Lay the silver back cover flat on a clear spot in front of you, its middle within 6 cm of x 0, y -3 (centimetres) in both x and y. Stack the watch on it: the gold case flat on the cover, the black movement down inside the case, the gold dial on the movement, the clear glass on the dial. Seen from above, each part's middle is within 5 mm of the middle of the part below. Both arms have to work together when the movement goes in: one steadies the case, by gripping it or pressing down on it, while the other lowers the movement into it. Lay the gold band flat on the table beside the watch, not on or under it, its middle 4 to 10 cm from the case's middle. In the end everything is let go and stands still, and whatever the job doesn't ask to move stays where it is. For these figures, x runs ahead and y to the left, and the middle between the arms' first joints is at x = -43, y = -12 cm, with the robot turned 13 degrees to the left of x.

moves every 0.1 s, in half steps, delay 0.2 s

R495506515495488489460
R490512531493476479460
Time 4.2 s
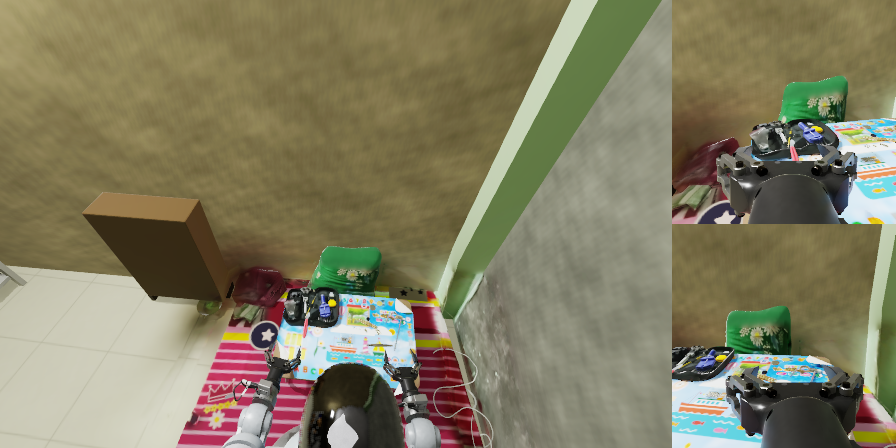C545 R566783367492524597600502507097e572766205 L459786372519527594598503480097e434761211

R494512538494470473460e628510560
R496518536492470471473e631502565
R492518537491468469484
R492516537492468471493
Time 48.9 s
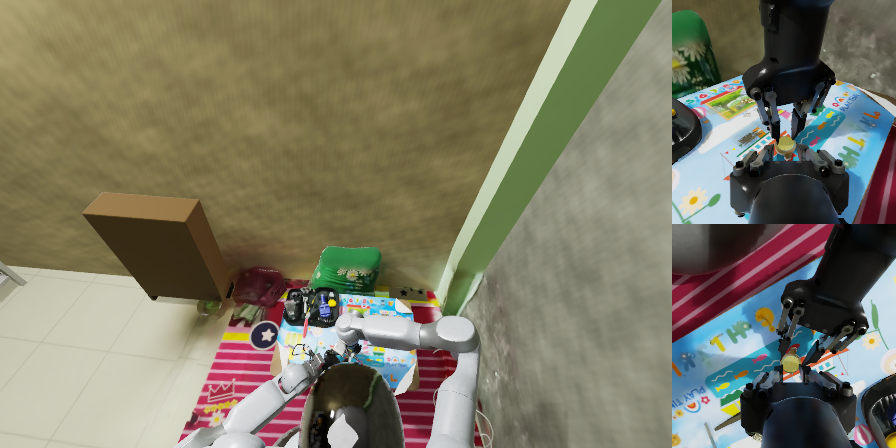C545 R523814374508599512415500553025e594699339 L521815373566554552561501421033e404767273

hold
hold
hold
R502492498
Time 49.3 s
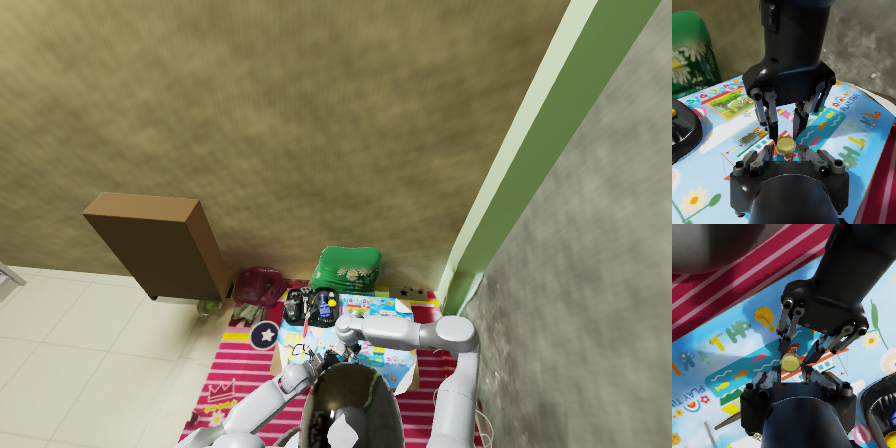C545 R523814374508599513415500553029e594699339 L521815373566554552561501421033e404767273

R502484498
R500474516500498500500
R498468537
R497478562500500500507
R494490575500498500507
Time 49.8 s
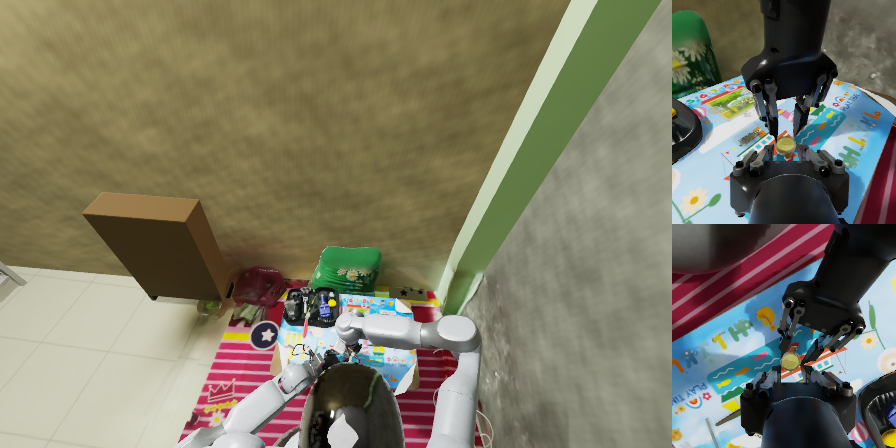C545 R523810377507599512414500552029e593698340 L521815373566554552561501421033e404767273

R496496575502500500505
R495496571
R494496573500500500500
R494496573
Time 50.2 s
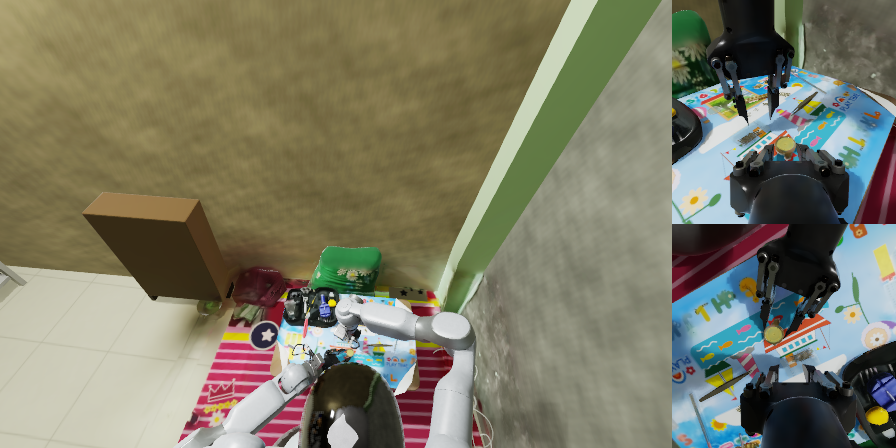C545 R523809390507599512414500551035e589698341 L521815373566554552561501421033e404767273

R496496573502500500500
R495498571
R494498567
R495496544500500500500
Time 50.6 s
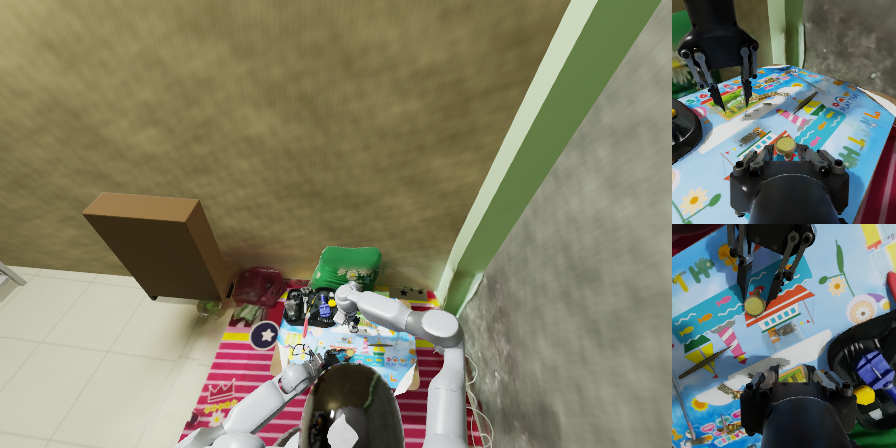C545 R522809404507599512413500549035e582700343 L521815373566554552561501421033e404767273

R496500536e478520503
R495506534e478526503
R495506532
R496502528
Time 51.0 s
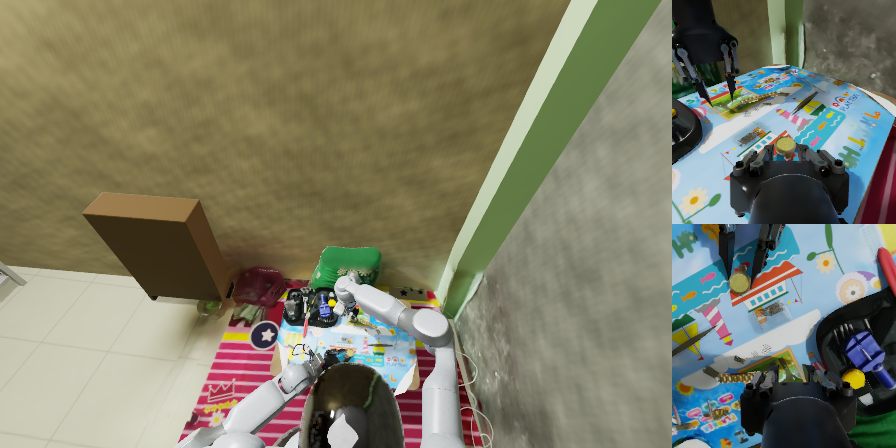C545 R521811412507599512413500549035e576703344 L521815373566554552561501421033e404767273

R497502523502500500500
R498502519
R500502516
R500502516
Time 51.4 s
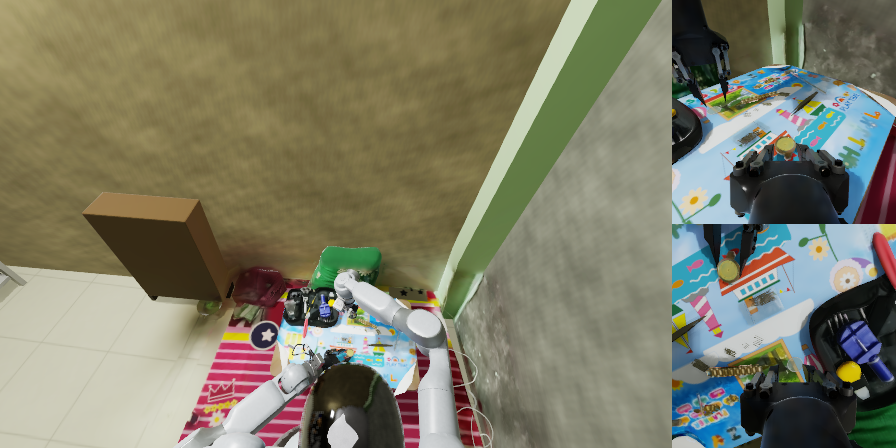C545 R521811416507599513413500549035e573705344 L521815373566554552561501421033e404767273

R500502516
R499502515
R500500508e496512499
Re500510498
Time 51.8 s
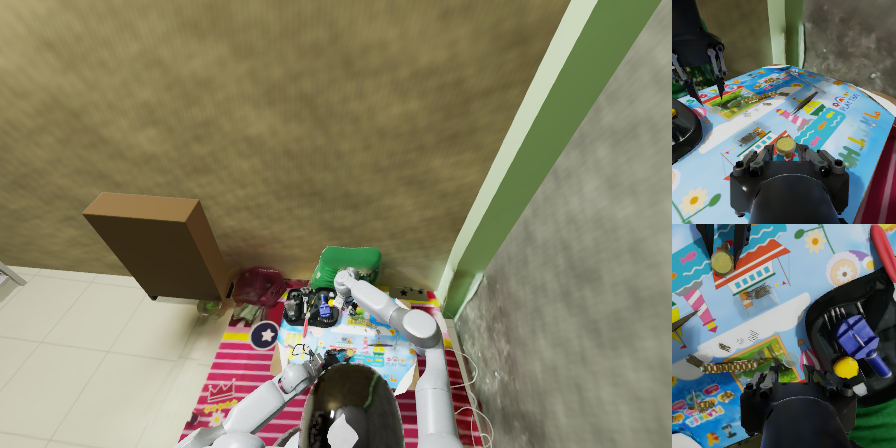C545 R521812419507599513413500549035e570707345 L521815373566554552561501421033e404767273

hold
R503496503
R505496503
R502498502
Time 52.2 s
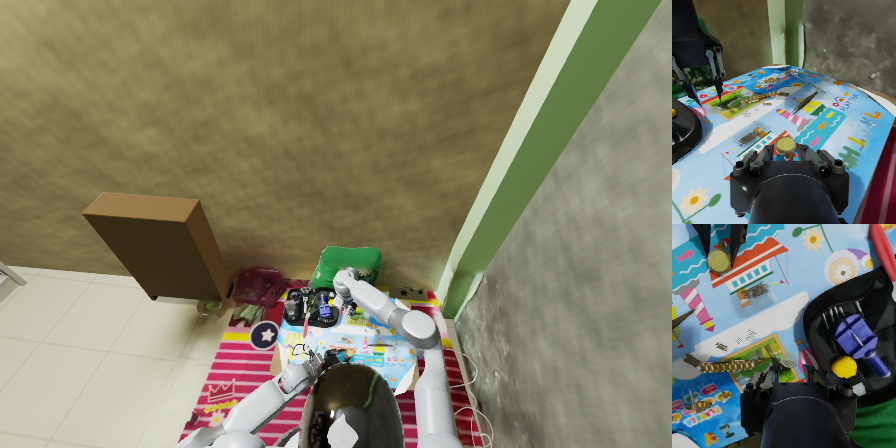C545 R520812419507599513413500549035e570708345 L521815373566554552561501421033e404767273

R502498502
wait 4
R497506497
R494514491
R494518491
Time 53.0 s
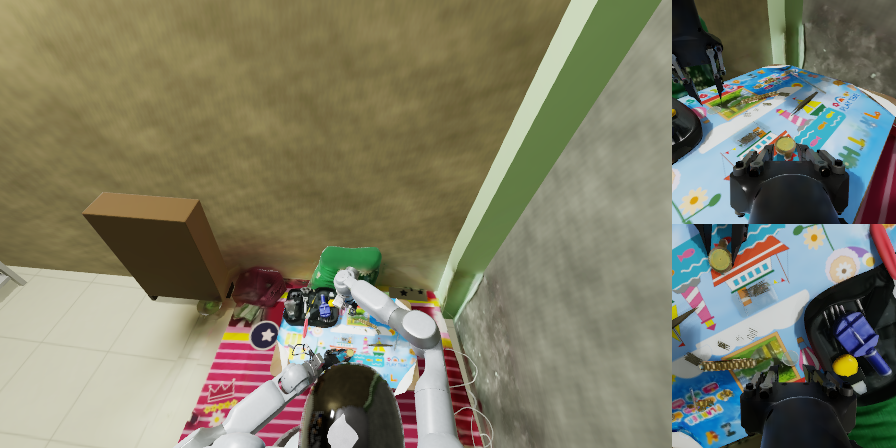C545 R521812420507599513413500549035e570708344 L521815373566554552561501421033e404767273

R496520493
R499514496
R499512496
R498508498
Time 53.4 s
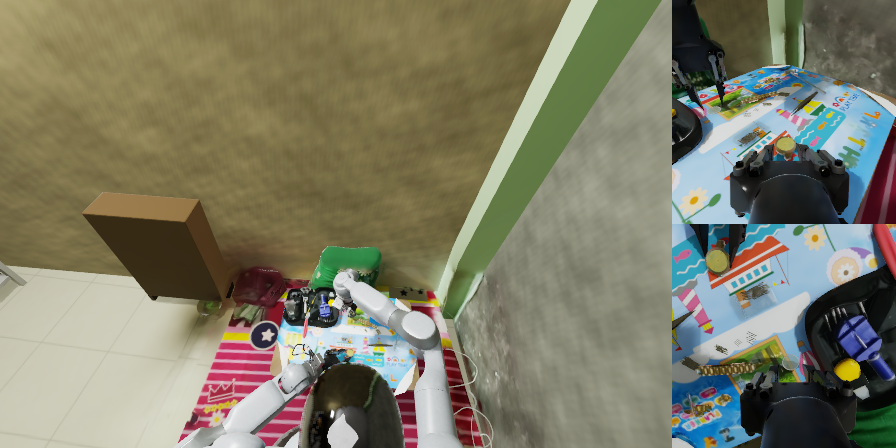C545 R520815418507599513413500549035e570709344 L521815373566554552561501421033e404767273

R498506498
R498504498500498500482
R498504498500498500482
R497504497500498500487
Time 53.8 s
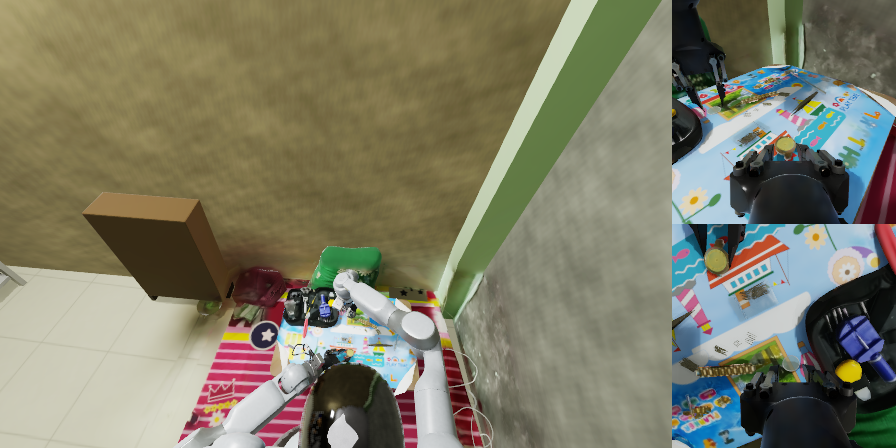C545 R520815419507599513413500549031e570709344 L521815373566554552561501421033e404767273

R497504497
R500502498
R500502498
hold
